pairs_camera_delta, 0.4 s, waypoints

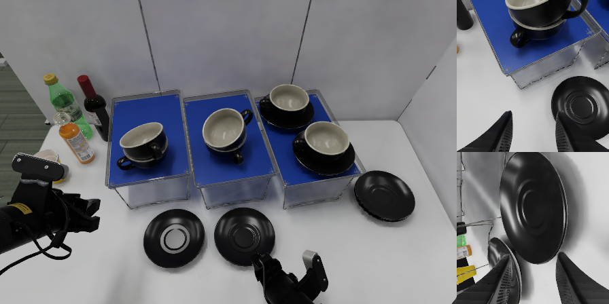R 70 249 632, -37 -18 91, 34 89 32, 36. L -262 92 527, 17 -4 98, 96 23 -16, 35. Camera 732, 0 -61 -79

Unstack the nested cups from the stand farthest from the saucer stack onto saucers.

R: position x=-50 y=-73 z=-8 rotation rx=+9.4 ry=-7.3 rz=-27.9 | L: position x=+6 y=-35 z=+56 rotation rx=-0.3 ry=+9.5 rz=+10.8 grip=+1
